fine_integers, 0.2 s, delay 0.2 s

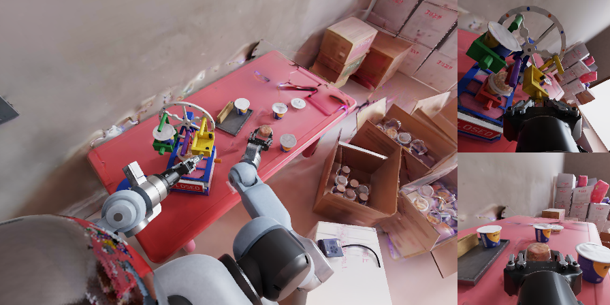R 424 -633 38, 49 -84 -24, -86 -51 0, 55. L 375 -276 217, 31 -86 -40, -49 -51 71, 16. Camera -22 -100 883, 44 -33 -83, -59 -81 0
42401,-63288,3786,18075,-10345,14177,5477,37516,-27589,21666,20173,-3464,6648,1594

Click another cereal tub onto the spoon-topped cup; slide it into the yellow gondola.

42791,-66636,6330,18142,-10334,14102,1448,37392,-27599,21481,20195,-3491,6592,0
